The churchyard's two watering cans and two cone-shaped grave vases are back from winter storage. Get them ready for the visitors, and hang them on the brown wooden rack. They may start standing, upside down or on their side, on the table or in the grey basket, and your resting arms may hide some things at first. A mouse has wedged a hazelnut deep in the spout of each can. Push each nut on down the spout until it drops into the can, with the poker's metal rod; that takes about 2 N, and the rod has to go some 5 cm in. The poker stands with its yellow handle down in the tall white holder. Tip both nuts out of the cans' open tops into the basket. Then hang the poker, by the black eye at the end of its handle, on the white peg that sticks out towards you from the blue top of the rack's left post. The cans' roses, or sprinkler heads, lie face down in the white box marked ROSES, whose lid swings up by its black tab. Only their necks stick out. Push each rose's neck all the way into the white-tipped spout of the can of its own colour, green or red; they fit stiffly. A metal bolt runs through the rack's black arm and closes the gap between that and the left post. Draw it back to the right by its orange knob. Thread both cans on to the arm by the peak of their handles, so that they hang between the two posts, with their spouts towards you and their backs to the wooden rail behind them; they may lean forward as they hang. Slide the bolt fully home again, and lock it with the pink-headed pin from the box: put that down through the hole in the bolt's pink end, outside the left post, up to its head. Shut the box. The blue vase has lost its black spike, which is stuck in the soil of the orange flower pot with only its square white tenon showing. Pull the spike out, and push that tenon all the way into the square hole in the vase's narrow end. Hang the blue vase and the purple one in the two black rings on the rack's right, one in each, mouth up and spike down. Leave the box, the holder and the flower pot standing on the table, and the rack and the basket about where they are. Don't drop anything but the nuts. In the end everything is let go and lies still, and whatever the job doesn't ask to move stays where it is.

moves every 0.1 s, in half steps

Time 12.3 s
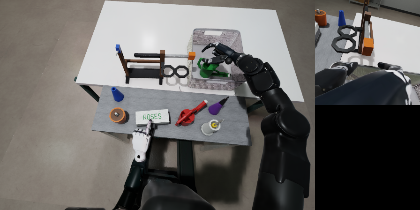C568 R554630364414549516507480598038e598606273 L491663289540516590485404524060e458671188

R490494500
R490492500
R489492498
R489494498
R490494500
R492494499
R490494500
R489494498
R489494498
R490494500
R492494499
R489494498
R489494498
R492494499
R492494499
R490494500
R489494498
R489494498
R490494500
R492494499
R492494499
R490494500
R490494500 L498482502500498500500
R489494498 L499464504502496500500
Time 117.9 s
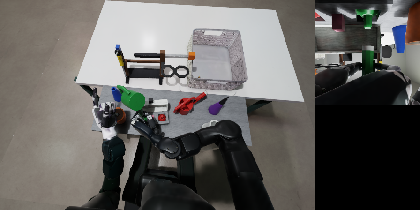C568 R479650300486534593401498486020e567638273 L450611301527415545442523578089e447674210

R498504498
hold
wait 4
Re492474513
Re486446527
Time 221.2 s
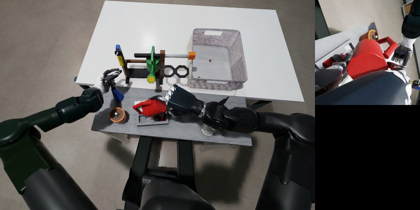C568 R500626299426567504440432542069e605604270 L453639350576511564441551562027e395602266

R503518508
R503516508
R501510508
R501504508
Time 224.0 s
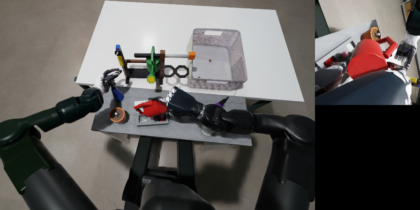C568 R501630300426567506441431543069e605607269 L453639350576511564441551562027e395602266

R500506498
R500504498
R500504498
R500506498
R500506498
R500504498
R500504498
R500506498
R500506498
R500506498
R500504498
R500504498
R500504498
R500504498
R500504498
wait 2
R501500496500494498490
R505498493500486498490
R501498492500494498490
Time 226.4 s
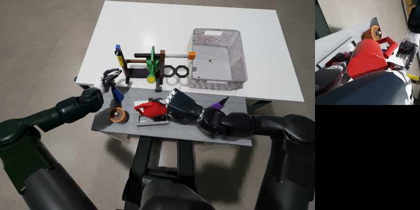C568 R501631299427568509442432545069e605607270 L453639350576511564441551562027e395602266

R495494493502490502490
R497496496500490502490
R500496498500494502490
R502496498
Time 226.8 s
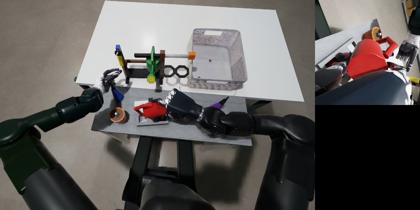C568 R501631299427568507441432544069e604607270 L453639350576511564441551562027e395602266

R499496496
R499494496
R499494496
R499494494
R499492494
R497492496
R497492496
R499494496
R499494494
R497492494
R497492494
R499492494
R499494496
R499494496
R497492494
R497492494
R499492494
R499492494
R499492496
R499492496
R497492496
R497494496
R499494494
R499492494
R497504494500496500490
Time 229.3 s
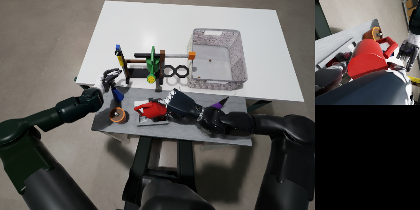C568 R501631299427568507441432544069e605607270 L453639350576511564441551562027e395602266

R499518494
R499524492498496498490
R499524492496496499490
R501522494496496499490
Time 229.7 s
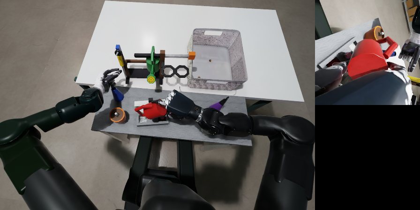C568 R501634299427568507441433545069e604609270 L453639350576511564441551562027e395602266

R501516494
R501516494496496499490
R501520492495496497490
R503524491493498497490
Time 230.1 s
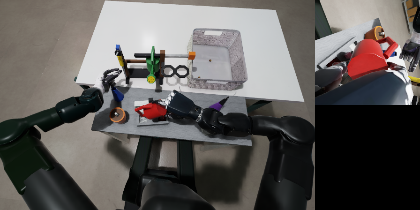C568 R501635299427568507441432545069e604610269 L453639350576511564441551562027e395602266

R503530491493498497490
R503530491493498495490
R503528491493498495490
R503528491493496495490e501516496
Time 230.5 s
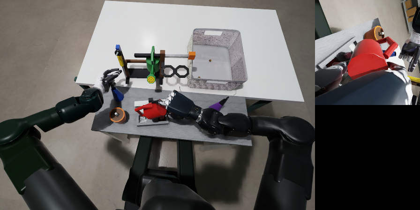C568 R501635299426567507442432545069e604610269 L453639350576511564441551562027e395602266

R503528491493496495490
R503530491493498495490
R503528491493498495490
R503528491493498493490
R503528491493498493490
R502528489493496495490
R498506490498496498490
R494484491504494501490
R497474492504496499490
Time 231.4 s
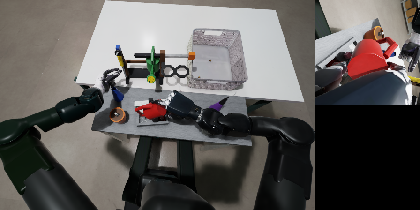C568 R501635299426567507442432544069e605612269 L453639350576511564441551562027e395602266

R497464492
R497452494
R500446500
R502450502
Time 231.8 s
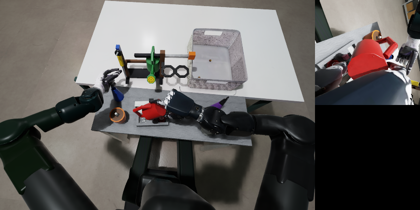C568 R500628297427568504440433543069e605607270 L453639350576511564441551562027e395602266

R503456504e506482499
R513472506e515492491
R525482506
R535496504
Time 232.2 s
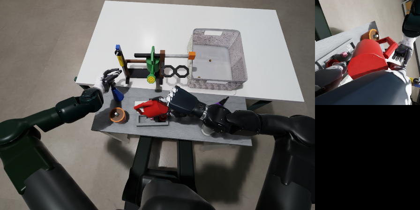C568 R502625298427568506441432543069e607605269 L453639350576511564441551562027e395602266

R539502502
R524510498
R512516498
R503518495498496500490
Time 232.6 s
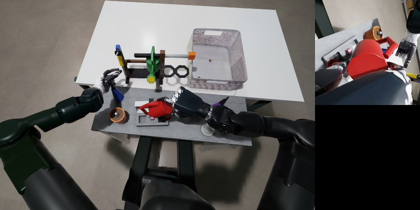C568 R506628298427568507441433544069e610607266 L453639350576511564441551562027e395602266

R501518494
R501516494496496501490
R501510496
R503514495496498499490
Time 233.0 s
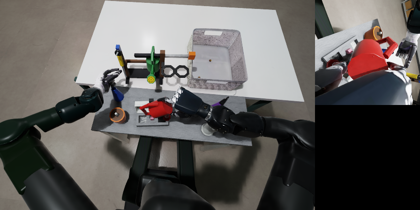C568 R507628299426567507442432544069e610608266 L453639350576511564441551562027e395602266

R503520495495498497490
R505526495493498495490
R505530495493498495490
R505532495493498495490
R505530495493498495490
R505530493493498495490
R505530493493498495490
R505530495493498495490
R505530495493498495490
R505530493493498493490
R505530493493498493490
R505530495493498493490
R501504494498496498490
R497480494504496501490
R497468494
R499460496
R500444498499496504490
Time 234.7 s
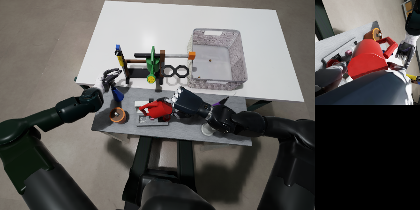C568 R506625298426568505441433545069e610606266 L453639350576511564441551562027e395602266

R504434501493498509490
R507452503487500518490 L508494489509504505500
R509472503480500526490 L515490479519510507500
R512490502474500529490 L523488466526514510510
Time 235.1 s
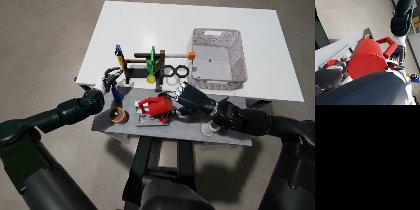C568 R507618298420560499448432552069e612605265 L456636348578508561442544568027e394602266

R512496502472500529490 L521496458526514512510
R512494502473502531490 L525496455528516512507
R512494502473502531490 L523496456529516514500
R512494502473500531490 L523498456529514514500
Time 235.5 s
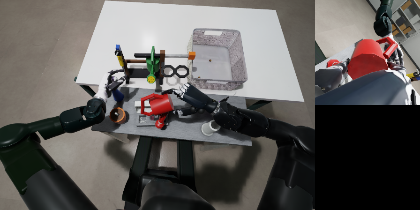C568 R509619299410541490463437568069e614615262 L462632340586502552449518584033e393606263

R513492504475500531490 L523496458528514512500e492540475
R513490504475502531490 L525496457528516512500e492546473
R511490502473502531490 L525498457526516512500
R510490500473502531490 L527500455526516512500
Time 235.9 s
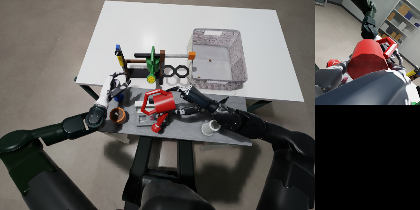C568 R511619301404525486474445580069e615621259 L467629333590500543457497590033e392611259

R510488500475500533490 L529494457528516512500
R510488498475500533490 L530494459528516512500e498538478
R511488502473502533490 L528492461528516512500e498542476
R510488500473502533490 L526496459528516510500
